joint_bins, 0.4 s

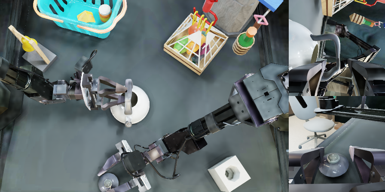R joints 22 40 17 -10 -46 6, -242 85 36, -47 86 -21, 88 47 -1, 45. L joints -2 19 60 -4 -78 -101, -12 41 114, 1 -100 0, 20 0 98, 40. Camera -242 -14 848, 29 0 -96, 0 -100 0

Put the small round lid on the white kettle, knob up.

128 127 128 128 129 128 188 128 128 128 128 128 128 168
